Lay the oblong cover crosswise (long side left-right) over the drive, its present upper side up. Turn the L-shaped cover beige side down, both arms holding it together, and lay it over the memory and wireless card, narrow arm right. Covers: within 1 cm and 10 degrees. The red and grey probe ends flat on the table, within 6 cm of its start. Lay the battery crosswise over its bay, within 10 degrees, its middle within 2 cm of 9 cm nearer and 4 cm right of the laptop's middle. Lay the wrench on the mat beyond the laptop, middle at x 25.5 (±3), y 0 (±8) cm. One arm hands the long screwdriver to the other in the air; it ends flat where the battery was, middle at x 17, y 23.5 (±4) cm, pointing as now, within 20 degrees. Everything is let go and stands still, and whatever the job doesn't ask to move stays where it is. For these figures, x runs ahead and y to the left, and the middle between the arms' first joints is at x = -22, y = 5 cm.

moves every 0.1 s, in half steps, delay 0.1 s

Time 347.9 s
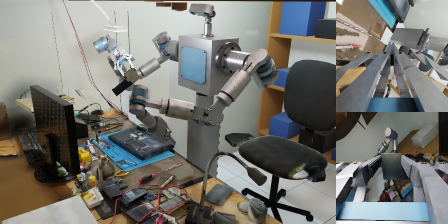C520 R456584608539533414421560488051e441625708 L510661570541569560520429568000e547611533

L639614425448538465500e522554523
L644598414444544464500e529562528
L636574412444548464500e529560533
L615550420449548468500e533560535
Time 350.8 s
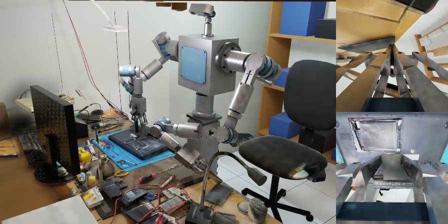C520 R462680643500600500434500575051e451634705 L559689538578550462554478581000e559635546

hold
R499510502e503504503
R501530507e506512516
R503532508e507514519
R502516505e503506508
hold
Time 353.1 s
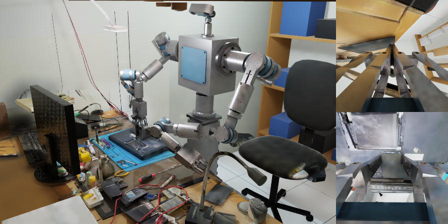C520 R463686644500600500434500575051e453637708 L559689538578550462554478581000e559635546

hold
hold
R500500500500500500517
R500500500500500500517
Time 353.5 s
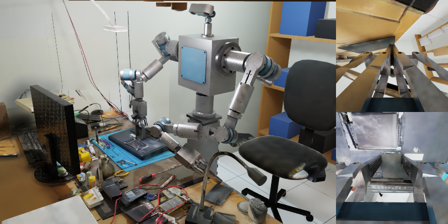C520 R463686644500600500434500575051e453637708 L559689538578550462554478581000e559635546

R500500500500500500515
R500500500500500500505
R500474500
R500450500
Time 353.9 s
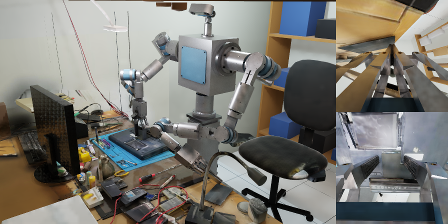C520 R463685644500600500434500575065e452636708 L559689538578550462554478581000e559635546

R477442518
R454442538
R445444548
R445444548
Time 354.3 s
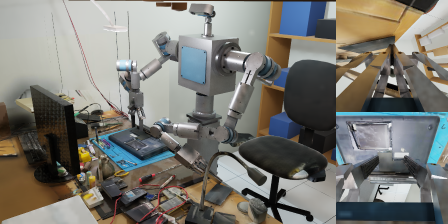C520 R457673649500600500434500575065e447632707 L559689538578550462554478581000e559635546

R445442548
R446442546
R445444548
R445442548
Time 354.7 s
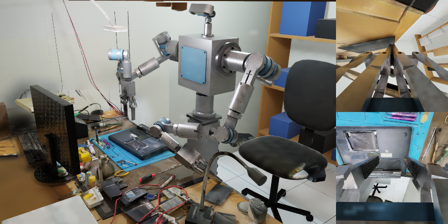C520 R445660660500600500434500575065e439626712 L559689538578550462554478581000e559635546

R471468526
R493492506e488490508
Re493494506
hold
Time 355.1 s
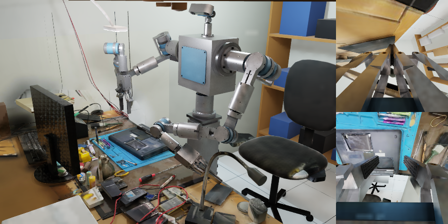C520 R440654665500600500434500575065e435622714 L559689538578550462554478581000e559635546

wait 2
L502502501
L502504501
L503504499501498503500
L503504499
L503504499e509514515
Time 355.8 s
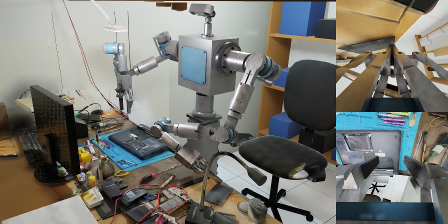C520 R440654665500600500434500575065e434621715 L559689538578550462554478581000e560635546

L502504501e509516519
L504506502
L502504501
L502504501
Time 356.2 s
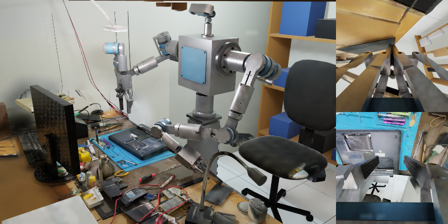C520 R440654665500600500434500575065e434621715 L559690538577551462554478581000e561637547

L500506500
L500506500
L500504500e505510513
Le506512516
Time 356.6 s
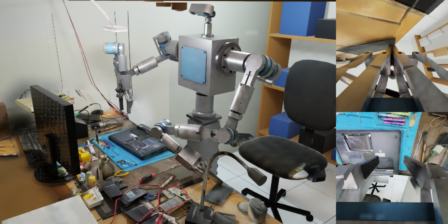C520 R440654665500600500434500575065e434621715 L560690537578550462554478581000e561637548

L502504501
L502506501
L500506500
L500500500
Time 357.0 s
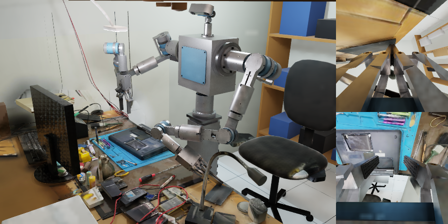C520 R440654665500600500434500575065e434621715 L560691537578550462554479582000e562639549

L500500500
L500500500
hold
L500504500
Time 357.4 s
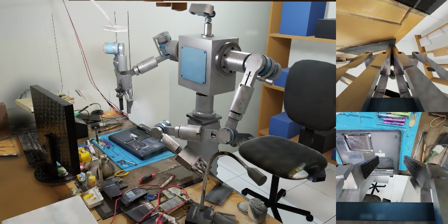C520 R440654665500600500434500575065e434621715 L560691537578550462554479582000e562639550

L500508500
L493506510501500503500
L485504519503500508500
L484504521505500509500
L483504523506500511500
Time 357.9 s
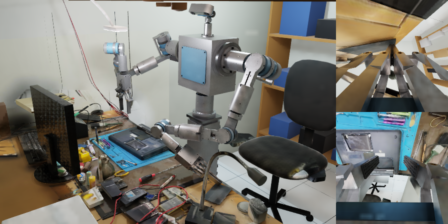C520 R440654665500600500434500575065e434621715 L558691539577552462554480582000e562639550

L482504525509500515500e509512513
L484504521508500512500e509512513
L484504521508500512500
L483504523509500515500
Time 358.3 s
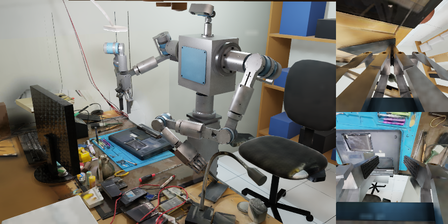C520 R440654665500600500434500575065e434621715 L555691543571560465556481581000e563640552

L484504521507500514500
L484504521505500513500
L483504523507500514500
L486506522508500512500
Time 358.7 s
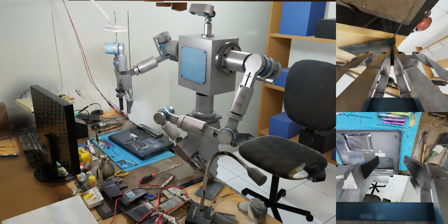C520 R440654665500600500434500575065e434621715 L551691547565569467558483580000e564642553

L484506521508500512500
L480506524508500512500
L483504523506500511500
L483504523508500512500
